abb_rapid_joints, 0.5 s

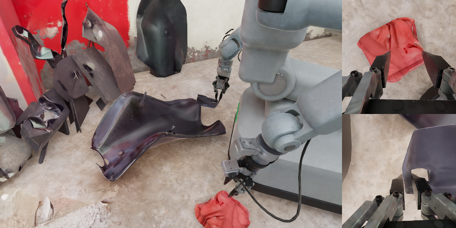R joints -75 29 -17 122 -25 -39 -45, 151 -191 134, 4 17 -98, 99 9 5, 13. L joints 154 -60 -60 -122 -68 22 -7, 24 423 192, 31 2 -95, 43 -89 12, 45. Camera 62 915 849, 25 -76 -60, -95 -32 0
T_ROB_R: MoveAbsJ [-74.6,29.4,-17.1,121.9,-25.5,-38.7,-45.1], vmax, fine, tool0;
T_ROB_R: g_MoveTo 13.0;
T_ROB_L: MoveAbsJ [153.5,-60.0,-60.0,-122.4,-67.7,22.0,-6.5], vmax, fine, tool0;
T_ROB_L: g_MoveTo 45.2;

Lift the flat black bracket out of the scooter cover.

T_ROB_R: MoveAbsJ [-99.1,23.5,0.9,122.0,-7.8,-38.6,-25.6], vmax, fine, tool0;
T_ROB_R: g_MoveTo 0.0;
T_ROB_L: g_MoveTo 45.9;
